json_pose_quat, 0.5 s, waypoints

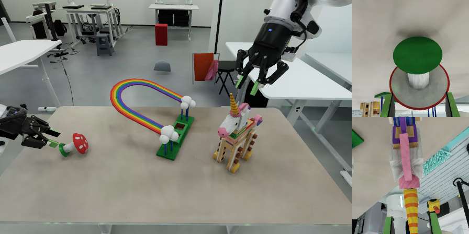R 380 -200 336, -32 36 -88, -74 -68 0, 41. L 425 425 92, 23 -63 -74, 94 34 0, 51. Camera -69 1 584, 79 -2 -61, -1 -100 2
{"right": {"position": [0.380, -0.200, 0.336], "rotation": [0.101, -0.887, 0.390, 0.228], "gripper": 0.041}, "left": {"position": [0.425, 0.425, 0.092], "rotation": [0.297, 0.537, 0.762, -0.207], "gripper": 0.051}}

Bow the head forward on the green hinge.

{"right": {"position": [0.398, -0.217, 0.313], "rotation": [0.120, -0.872, 0.389, 0.271], "gripper": 0.054}, "left": {"position": [0.426, 0.425, 0.092], "rotation": [0.295, 0.537, 0.763, -0.206]}}
